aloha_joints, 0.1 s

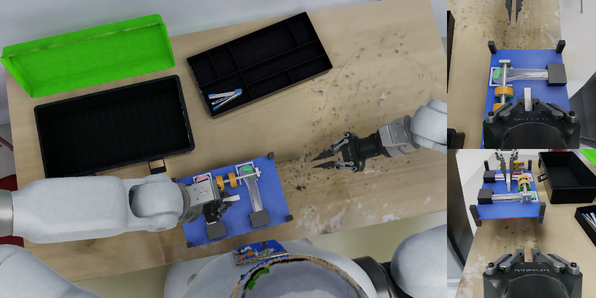R joints -19 9 -64 104 30 13 -39, 258 -210 129, 2 74 -67, 100 -3 0, 13. L joints -12 -42 97 -129 -63 34 -8, 216 5 144, 1 -49 -87, -100 -5 1, 11. Camera 95 49 1343, 20 -4 -98, -21 -98 0
[-0.214, -0.738, 1.684, -2.250, -1.098, 0.589, -0.131, 0.11, -0.339, 0.160, -1.124, 1.819, 0.531, 0.233, -0.685, 0.13]

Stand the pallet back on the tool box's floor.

[-0.383, -0.643, 1.767, -2.235, -1.047, 0.521, 0.033, 0.00, -0.339, 0.160, -1.124, 1.819, 0.531, 0.233, -0.685, 0.12]
